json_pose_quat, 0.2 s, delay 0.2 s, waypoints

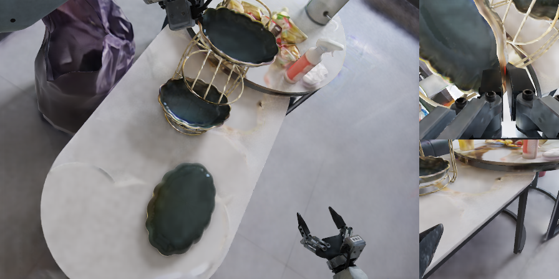R 420 -448 138, 88 37 -29, 39 -92 2, 101. L 669 -11 336, 32 -56 -77, -17 76 -62, 5. Camera 145 65 842, 45 -25 -86, 17 -92 35
{"right": {"position": [0.420, -0.448, 0.138], "rotation": [0.110, -0.785, -0.166, -0.587], "gripper": 0.101}, "left": {"position": [0.669, -0.011, 0.336], "rotation": [0.124, -0.134, 0.931, -0.316], "gripper": 0.005}}

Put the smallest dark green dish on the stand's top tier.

{"left": {"position": [0.671, -0.005, 0.331], "rotation": [0.125, -0.136, 0.933, -0.309], "gripper": 0.000}}
